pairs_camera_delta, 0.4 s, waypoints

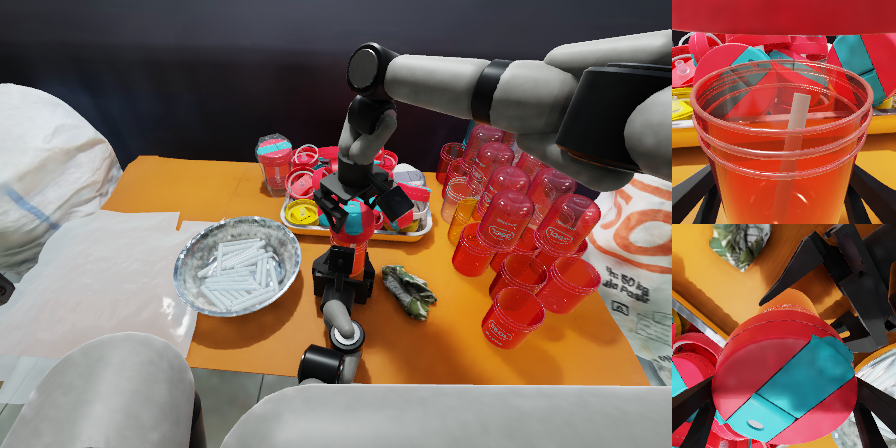R 31 -14 608, -1 70 71, -75 47 -47, 81. L 25 64 683, 20 -67 72, 98 15 -13, 71. Base. Camera 580, 0 -70 -72

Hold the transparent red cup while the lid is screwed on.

R: position x=+2 y=+1 z=+7 rotation rx=+0.7 ry=+0.7 rz=-0.3 grip=-10 | L: position x=+0 y=+0 z=+0 grip=-9 | base forward=+0 left=+0 turn_left=+0.0
